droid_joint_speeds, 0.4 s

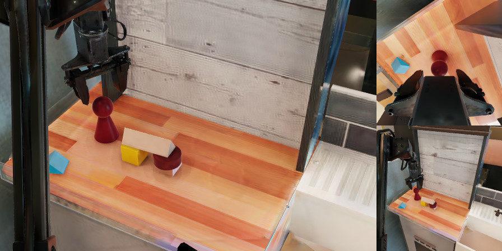R joints 33 41 -19 1 67 -31, 360 234 90, 0 0 -100, 89 -45 0, 51. Camera -124 -192 530, 67 39 -63, 50 -87 0

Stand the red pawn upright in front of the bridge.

[0.00, 0.13, 0.14, 0.03, -0.30, -0.01, 0.06]
